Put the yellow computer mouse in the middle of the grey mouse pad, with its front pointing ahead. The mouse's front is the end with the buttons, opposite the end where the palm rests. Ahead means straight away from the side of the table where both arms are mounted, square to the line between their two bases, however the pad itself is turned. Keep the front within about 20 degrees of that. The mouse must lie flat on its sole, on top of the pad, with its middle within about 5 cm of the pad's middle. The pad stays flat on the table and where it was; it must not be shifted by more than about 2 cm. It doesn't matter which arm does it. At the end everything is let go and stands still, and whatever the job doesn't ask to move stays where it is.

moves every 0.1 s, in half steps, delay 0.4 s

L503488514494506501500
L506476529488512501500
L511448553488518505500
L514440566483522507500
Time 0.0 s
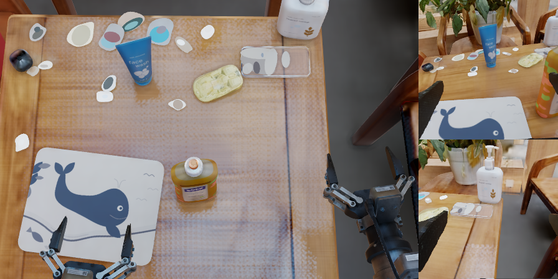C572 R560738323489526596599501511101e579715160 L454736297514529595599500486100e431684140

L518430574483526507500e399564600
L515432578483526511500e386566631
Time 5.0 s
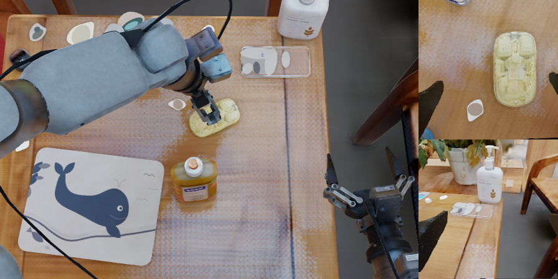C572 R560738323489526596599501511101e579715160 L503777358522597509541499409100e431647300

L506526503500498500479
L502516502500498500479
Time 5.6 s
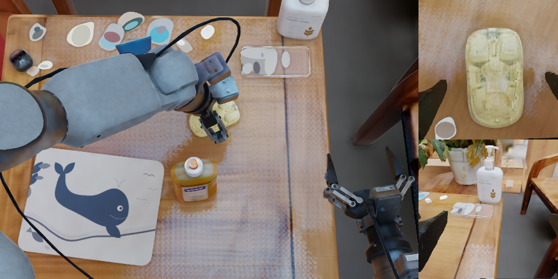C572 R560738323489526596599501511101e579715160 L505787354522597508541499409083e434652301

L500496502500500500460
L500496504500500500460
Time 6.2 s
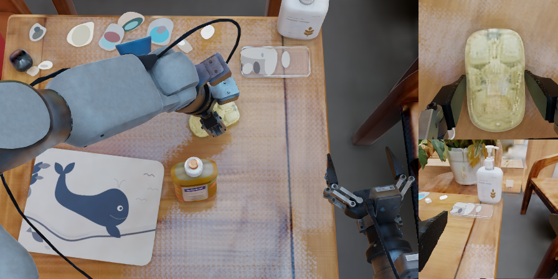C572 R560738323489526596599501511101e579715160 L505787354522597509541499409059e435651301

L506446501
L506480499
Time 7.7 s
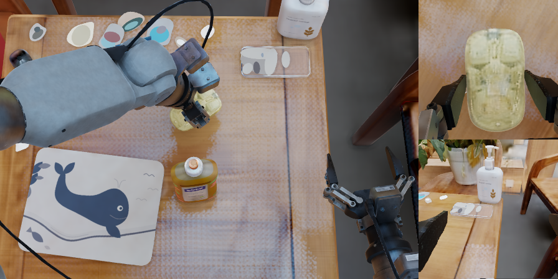C572 R560738323489526596599501511101e579715160 L490773354520597513560499420059e421640296

L412492432500458498490
L412494428500458498490e429488436
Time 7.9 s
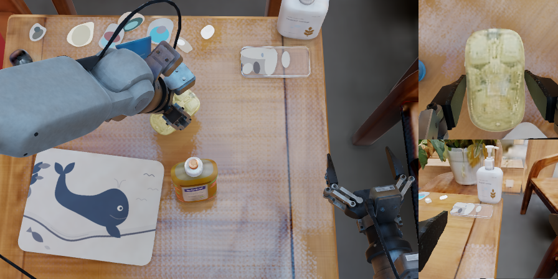C572 R560738323489526596599501511101e579715160 L478771351516597516573499432059e413637291

L421500417498458500490e436494434
L423502413498460502490
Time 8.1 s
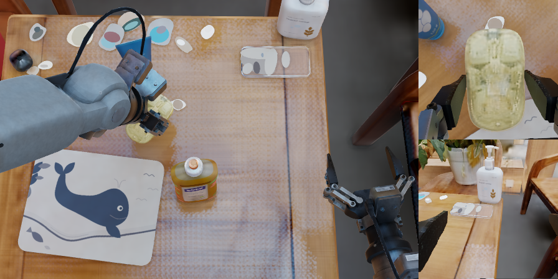C572 R560738323489526596599501511101e579715160 L467770346513597519584500445059e404636285

L436510402498462500490
L443512399500464498490
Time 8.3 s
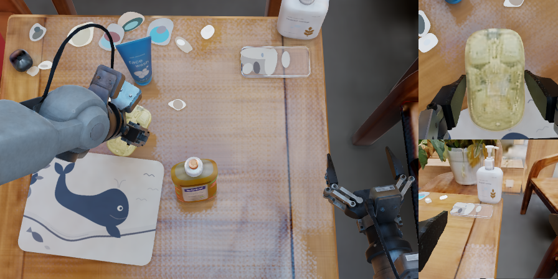C572 R560738323489526596599501511101e579715160 L458770339510597521592499460059e396635278

L462530410500474498490e455534438
L474546427498480500490e473540464
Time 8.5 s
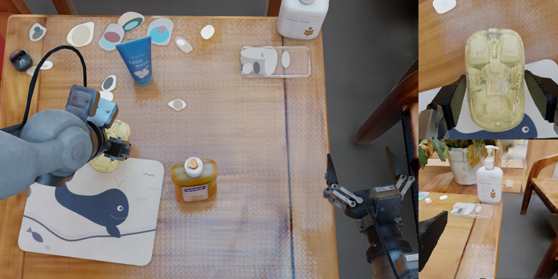C572 R560738323489526596599501511101e579715160 L449770331506597522597500475059e389635271

L488556453498488500490
L494556473
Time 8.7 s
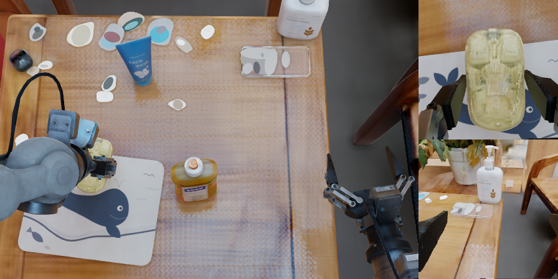C572 R560738323489526596599501511101e579715160 L442771321503597524599500488059e383638264

L497544490
L494534495
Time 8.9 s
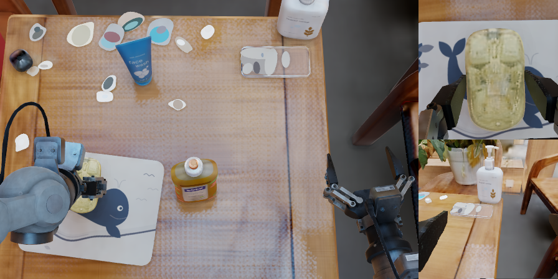C572 R560738323489526596599501511101e579715160 L439776314501597524600499496059e380641260

L496522502
L496514502
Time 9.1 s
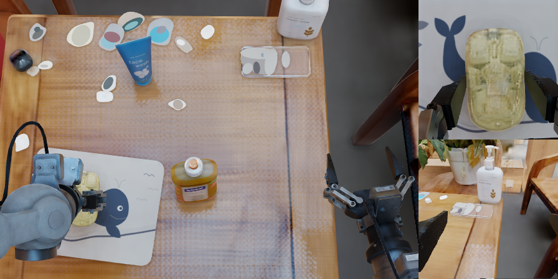C572 R560738323489526596599501511101e579715160 L439781311502597524600499498059e380644260

L498506504
L498502504
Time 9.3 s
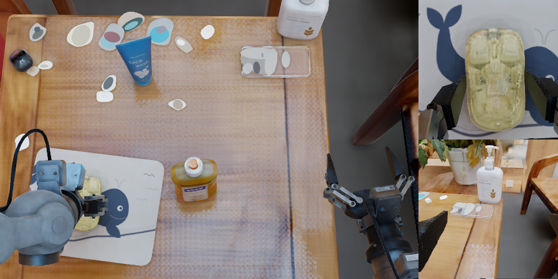C572 R560738323489526596599501511101e579715160 L439785310502597523600499498059e381646262

L500500504
hold
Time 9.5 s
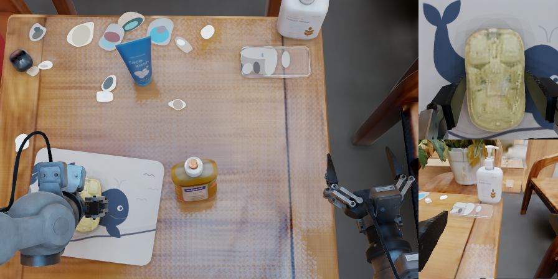C572 R560738323489526596599501511101e579715160 L438786310501597523600499498059e382646263

hold
hold
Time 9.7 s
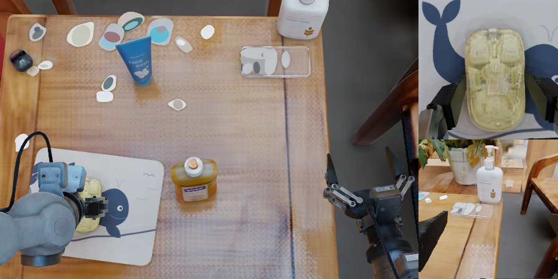C572 R560738323489526596599501511101e579715160 L438786311501597523600499498059e382646263

L500498502500498500540
L500498500500498500540
L499478494500500500537
L499460488500500500518
L502428480500500500505
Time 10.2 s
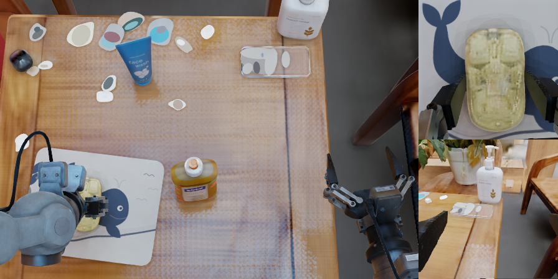C572 R560738323489526596599501511101e579715160 L438786311501597523600499498062e382646263

L504406472
L508402477e460488406
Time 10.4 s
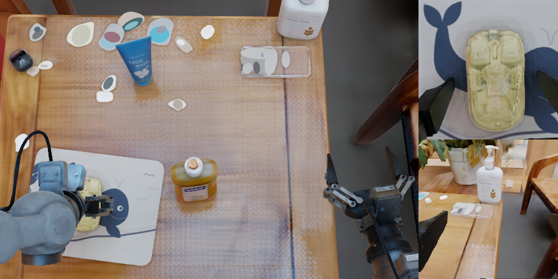C572 R560738323489526596599501511101e579715160 L438785310501597523600500498095e381646261

L508410479e464502406
L509446491
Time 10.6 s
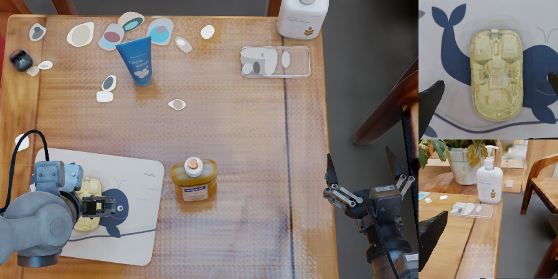C572 R560738323489526596599501511101e579715160 L437779309500597523600501498099e379643256

L510480501
L502498498
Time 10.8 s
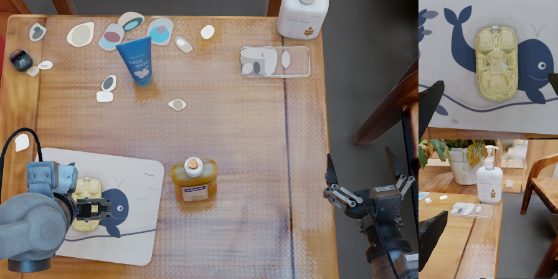C572 R560738323489526596599501511101e579715160 L437769306500597522600501498099e375641248

hold
hold
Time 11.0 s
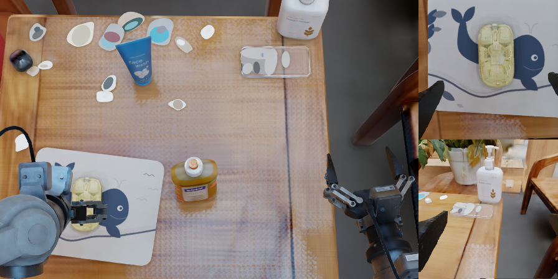C572 R560738323489526596599501511101e579715160 L438763305500597523600500498099e373642242

hold
hold
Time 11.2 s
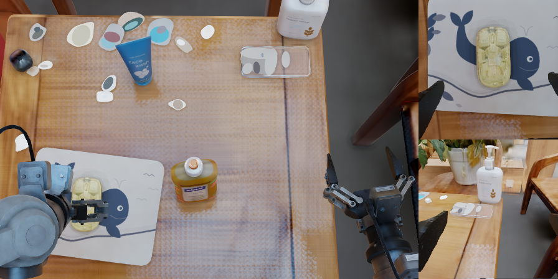C572 R560738323489526596599501511101e579715160 L438762305501597523600500498099e373642241

hold
hold
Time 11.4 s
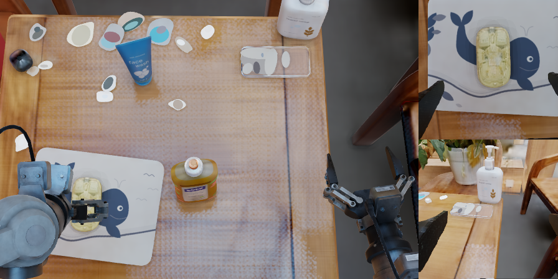C572 R560738323489526596599501511101e579715160 L438762305501597523600500498099e372642241

hold
hold
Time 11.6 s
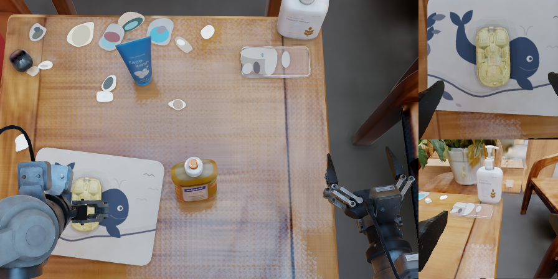C572 R560738323489526596599501511101e579715160 L438762304501597523600500498099e372642241

hold
hold
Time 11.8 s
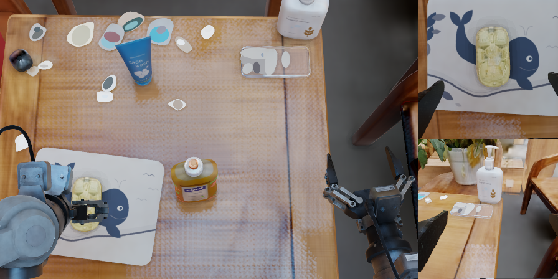C572 R560738323489526596599501511101e579715160 L438762304501597523600500498099e372642241

hold
hold
